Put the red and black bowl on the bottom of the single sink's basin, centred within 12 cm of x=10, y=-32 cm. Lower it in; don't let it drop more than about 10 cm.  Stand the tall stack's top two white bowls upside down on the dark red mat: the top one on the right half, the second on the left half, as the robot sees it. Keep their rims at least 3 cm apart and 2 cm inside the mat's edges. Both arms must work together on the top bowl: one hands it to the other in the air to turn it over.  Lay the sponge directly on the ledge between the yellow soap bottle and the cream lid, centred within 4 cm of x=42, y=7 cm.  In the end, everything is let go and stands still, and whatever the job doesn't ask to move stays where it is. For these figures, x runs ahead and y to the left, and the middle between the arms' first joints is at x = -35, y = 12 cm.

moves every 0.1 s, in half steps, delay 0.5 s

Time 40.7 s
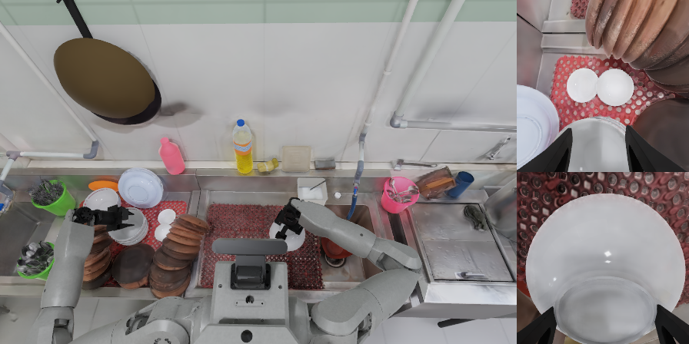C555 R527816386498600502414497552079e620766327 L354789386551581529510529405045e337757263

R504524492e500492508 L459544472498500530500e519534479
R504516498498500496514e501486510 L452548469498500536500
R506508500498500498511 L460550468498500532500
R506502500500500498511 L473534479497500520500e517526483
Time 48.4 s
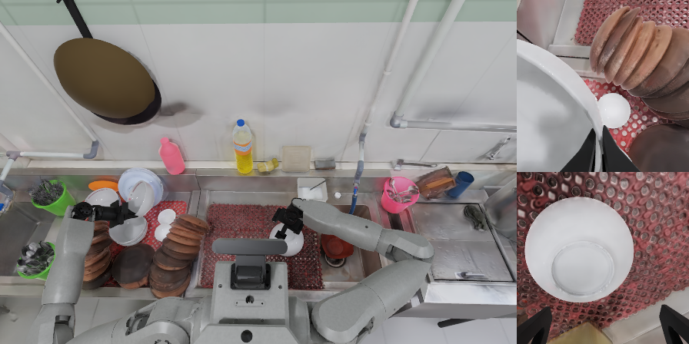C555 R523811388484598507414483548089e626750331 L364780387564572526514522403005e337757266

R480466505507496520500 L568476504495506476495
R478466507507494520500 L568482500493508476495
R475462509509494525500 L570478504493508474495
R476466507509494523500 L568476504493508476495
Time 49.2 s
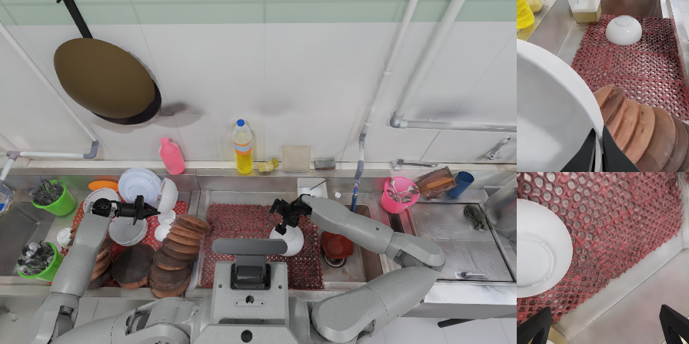C555 R513796393454587518422451538089e630747326 L391775389587548515514506401005e335754273

R475464509509494523500e501514490 L568470506495508476495e522552529
R486480505505498512500e498514494 L548472505499506480495
R486488501503498512500 L554476501497508478495
R480482501505496518500 L564480499495508476495
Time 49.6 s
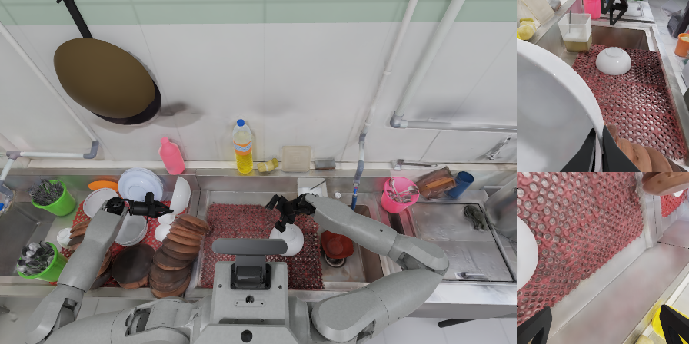C555 R508788395440577522430436531089e632747323 L405773390594533509510498401005e335753278

R474466507509494523500 L574478502494510472495
R477464511509494521500 L578476500494510470495
R477464513509494523500 L578478500494512472495
R477466511509496523500 L576476500496512470495e558582531
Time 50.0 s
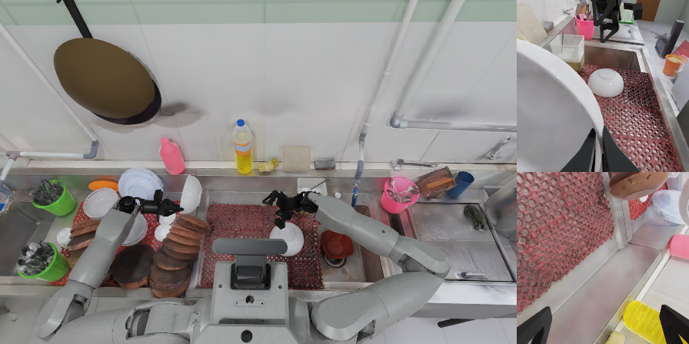C555 R504781397429567524438425525089e632748322 L416771391597522505506493400005e338760283

R475468509509496523500 L576476500496510470495e564582530
R470464508509494523500 L578478498494510470495
R467462510511494525500 L580484496492512470495
R471466510509494523500 L568482496493512474495
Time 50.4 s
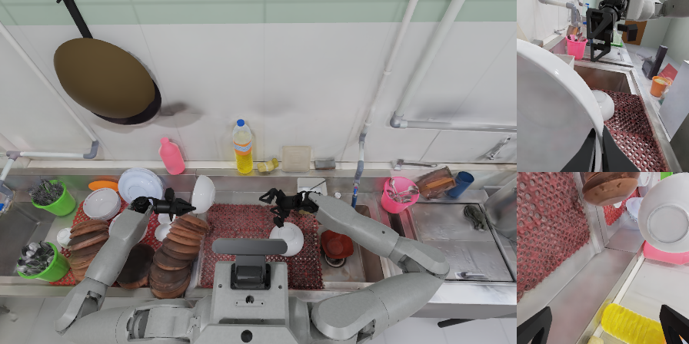C555 R499774398419554525450416519089e632749321 L429770391600507499500485401005e344771288

R463486510505494514500 L546480499497508480495
R455498512504496508500 L528484500499506486495e535532512
R451496509502498508500 L518486497499504488495e528526508
R460496506502498508500e471530520 L516488495501504488495
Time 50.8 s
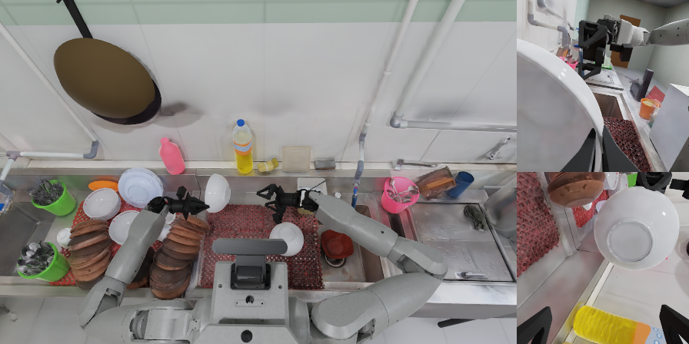C555 R495766400411538525464407511089e631751322 L444768392599491494493480402005e354784293

R470498504502498506500e477526515 L516492493501506490495
R482504503 L510492493500506492495
R484506501 L504490494500504494495
R486504503 L500488494502504494495
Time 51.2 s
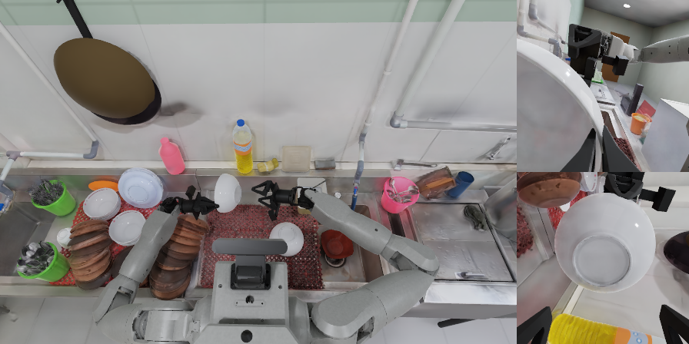C555 R487762403407527524474404506089e627756326 L453766393598480492488478403005e362792296

R484506503 L500490494502504494495
R482506503 L500490492502504494495
R482506503 L500490492502504494495
R484504503 L500492494
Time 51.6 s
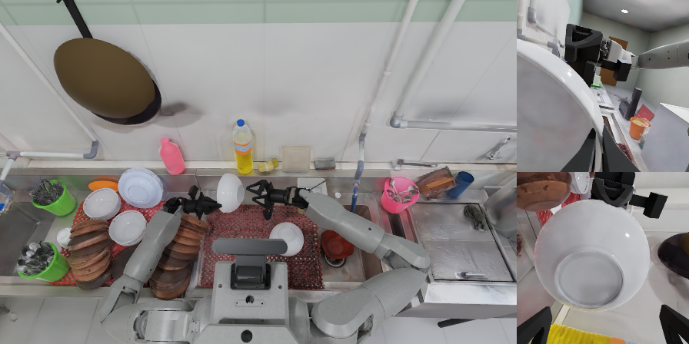C555 R483762403406524524476403505089e623759328 L455767392597478491486477404005e365794297

R490504501 L500496496
R494502500 L500496498
hold
hold
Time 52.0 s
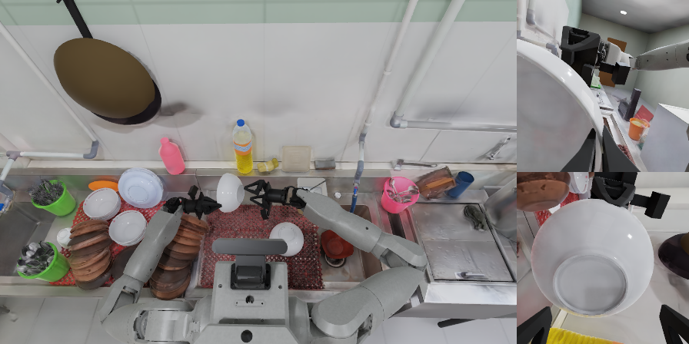C555 R480763404406524524476403505089e621760330 L455766392597477490485478404005e365794297

hold
hold
R488512501500502496500
R480518503498504494500
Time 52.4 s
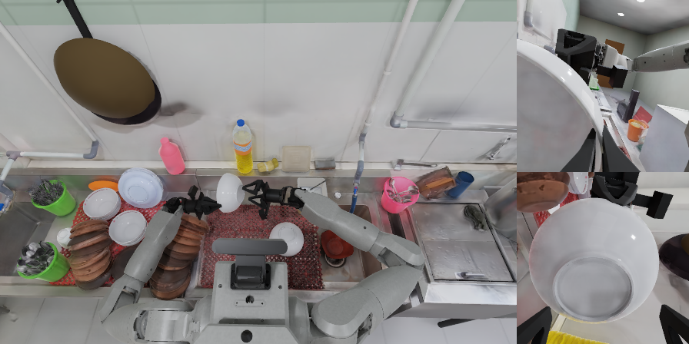C555 R479763404406524524477403506089e620761331 L455765392597476490484478404005e365794297

R476516501498504494500
R478508501
R482504503
R484504505
R488504505500502500500
R488504503
R486502503
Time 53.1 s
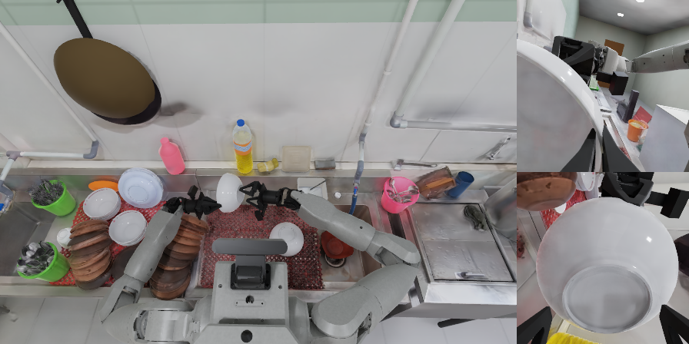C555 R476767405408528526473404507089e618763333 L455765392597476490484478404005e365794297

R486504501
R492502502500500500460
R496502498500498500460
R498504496498498498460
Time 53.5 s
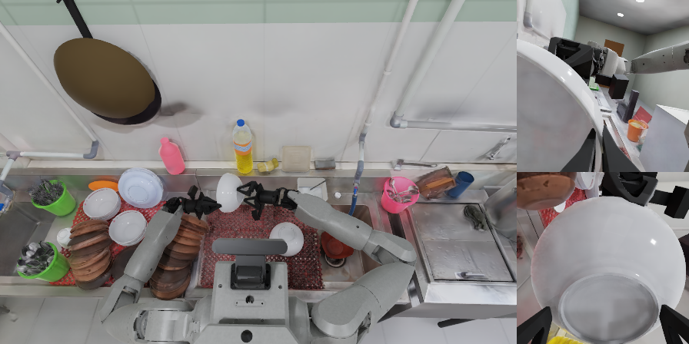C555 R473768406408528527473404507089e616764334 L455765392597476490484478404005e365794297

R498504496498498498460
R498504496500498498460
R498504496
R498504496
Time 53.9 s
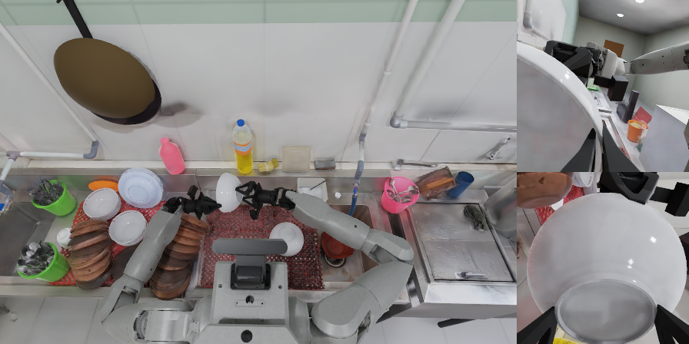C555 R472768407408527528474404507079e615764335 L455765392596476489484479404005e365794297

R498504496
R498504496
R498504498
R500502498
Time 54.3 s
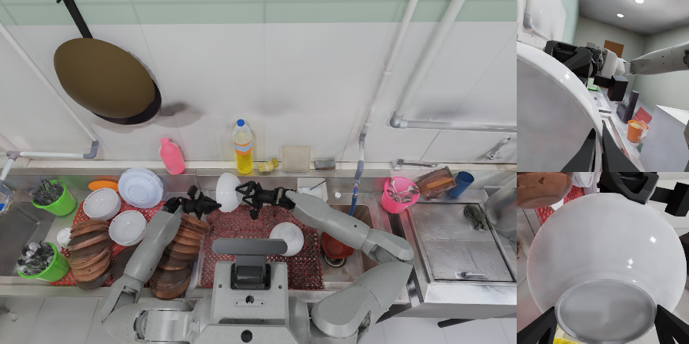C555 R472768407408528527473404507079e614764336 L455765392596476490484479404005e365794297

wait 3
L500502500500500500540
L498502500500500500540
R500494504 L476506503498500500532
R499478510502502508490 L452516507498500500511
R498484506500504500490 L433504508498498502516
R496496500496504494490 L425492512498496504515
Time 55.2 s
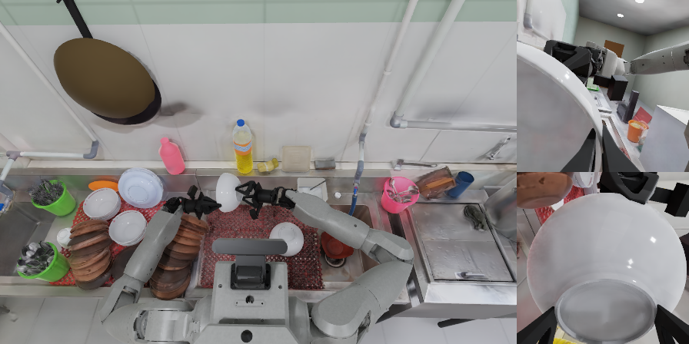C555 R472769407408530527471404507079e614764336 L455765392596476490484479404013e365794297

R492504492495502490490 L432486506496498504509
R487510483493500488490 L442474505496500502522
R487516481491502481490 L450464503496500502522e480480495
R487514483491502481490 L456464504496498504513e482482495
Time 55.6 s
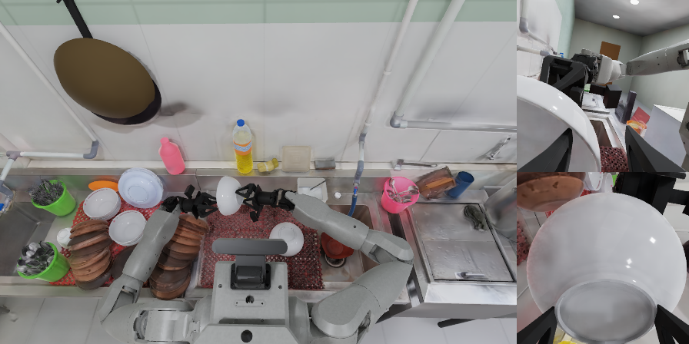C555 R472772406409531527470405509079e614765335 L451763392596474488482481403047e364793297

R485518481491504477490 L462468504498498502511
R481524479488504471490 L468478500496498502510
R479528473486504469490 L484496501496500502506
R475524473488504471490 L494510502
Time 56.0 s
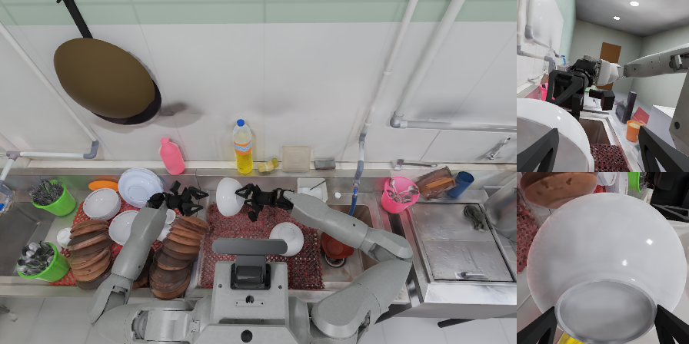C555 R472776405415544527458410515079e613763338 L437755393596475488483481403079e358787296

R477524477488504469490 L498512502
R479530477486504467490 L498512502
R479528479486504469490 L498512504
R479528481488504469490 L498512504e490490495
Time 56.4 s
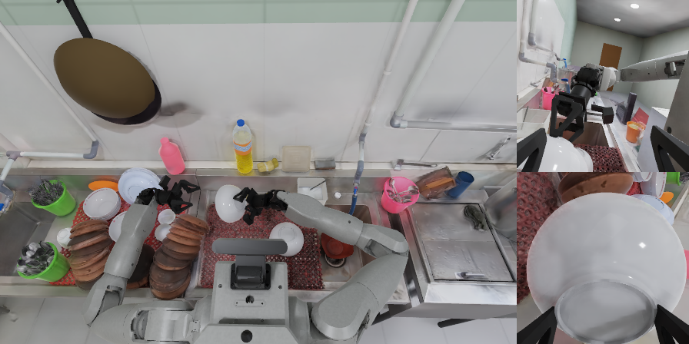C555 R471782402425561526444421524079e610762342 L431748393596474489484481403088e356785296

R481530479488504467490 L498508502e488488495
R479530479486506467490e436498541 L498506502
R479530479486506467490e432498538 L496500504
R477534479488504469490
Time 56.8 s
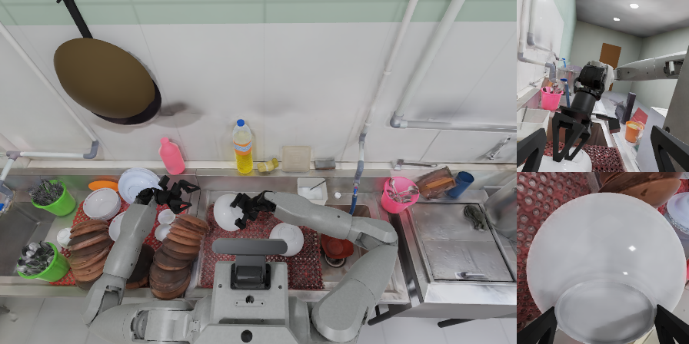C555 R469790398443580521428440535079e601760351 L431748393596475488483481403088e355784296

R481538477486504467490
R483536479486504467490
R483548483488504471490
R485562485489504473490e440486527
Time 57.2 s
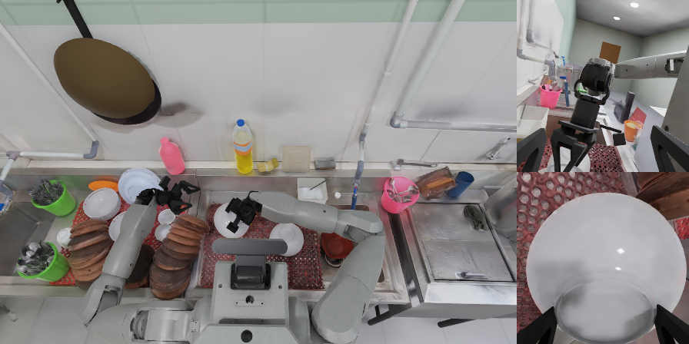C555 R467797393465593514418463544079e590758359 L431749393596475488483479404088e354783296

R491558485491502479490e455486522
R496556494495500488490 Le490490497
R494556502 Le490488497
R500566498
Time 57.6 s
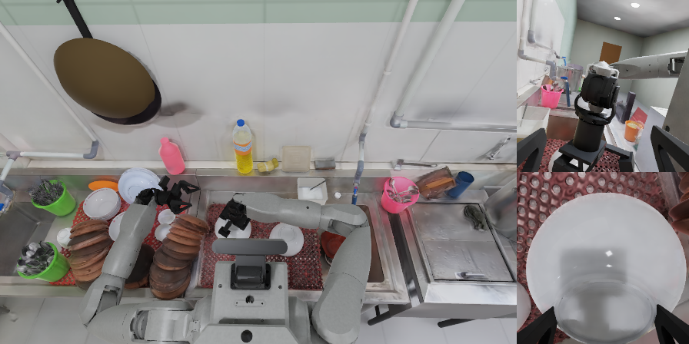C555 R464805388487599505414487549079e578757365 L431749393596475489483480404088e354783296

R506566494
R507562490
R502544492
R498528496
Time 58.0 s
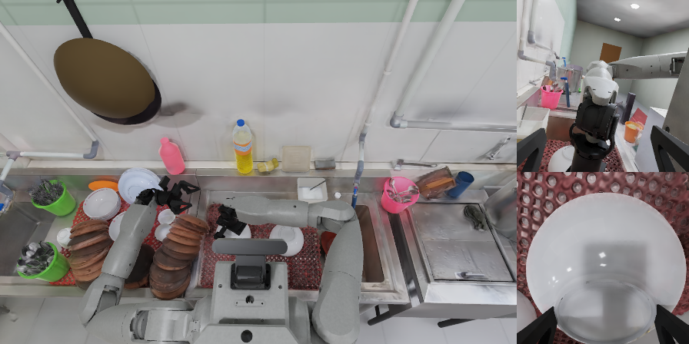C555 R461817387498600502414497551079e569757368 L431750393596475488483479404088e353782295

R498516498500500500514e497526488
R502512496500500498512e499526488
R504488492498500498511
R509470486
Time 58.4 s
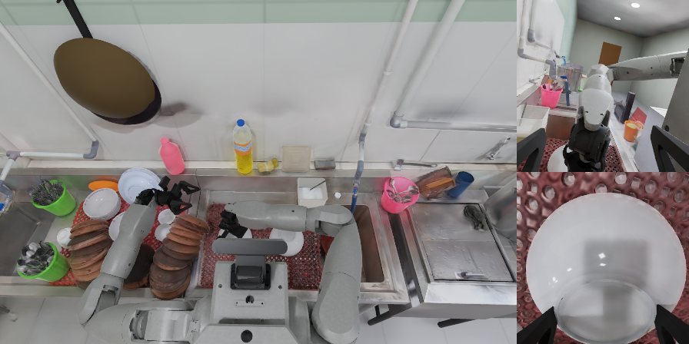C555 R463830387499600500414500552079e569762366 L431750393596475489483479404088e353781295

R506452494 Le492490498
R502450500 Le490488497
R506462500
R508474496
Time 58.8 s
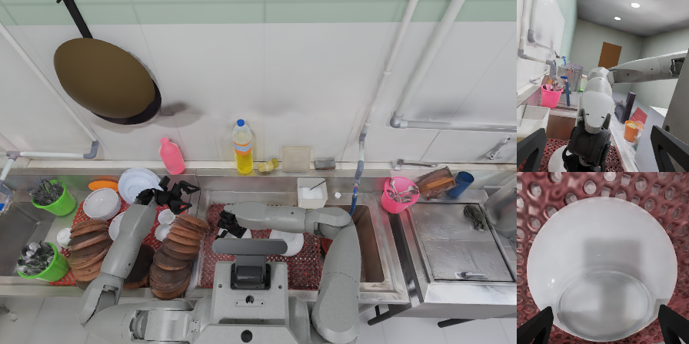C555 R461829388498600502415497552087e568764365 L431749393596475489483479404088e353781295

R510482495
R508494492e506476508
R508496492e505474510
R510492497
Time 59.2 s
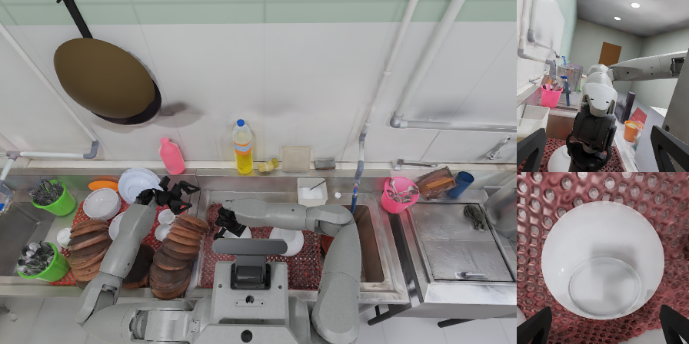C555 R460819388498600502414497551089e568760367 L431750393596475489483479404088e352780295

R506484502
R508488498
R508492494
R508496492
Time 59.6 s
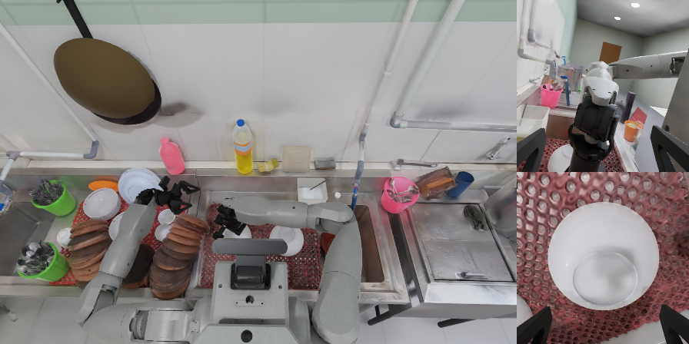C555 R461817386499600500414499551089e568757368 L431750393596475489483479404088e352780296

R506500496e504486504
R508504496e504488504
R508504498
R508506496
